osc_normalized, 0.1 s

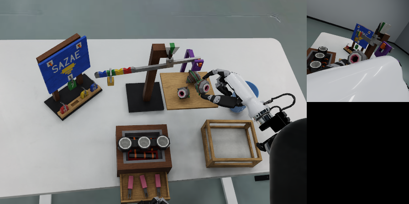R 454 -61 188, 19 98 -9, 93 -15 35, 43, tips -45 116 186, -46 178 203, -49 123 148, -68 130 137, -88 137 128. L 179 95 26, 75 2 -67, 3 -100 0, 30, tips 36 111 189, 39 178 201, 43 125 148, 65 130 140, 85 134 133. Camera 21 201 850, 50 -15 -86, -7 -99 13

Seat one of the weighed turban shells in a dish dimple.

[-0.097, 0.082, 0.049, -0.062, 0.056, 0.054, 1.00, 0.000, 0.000, 0.000, 0.000, 0.000, 0.000, 0.000, 0.000, 0.000, 0.000, 0.000, 0.000, 0.000, 0.000, 0.000, 0.000, 0.000, 0.000, 0.000, 0.000, 0.000, 0.25, 0.000, 0.000, 0.000, 0.000, 0.000, 0.000, 0.000, 0.000, 0.000, 0.000, 0.000, 0.000, 0.000, 0.000, 0.000]
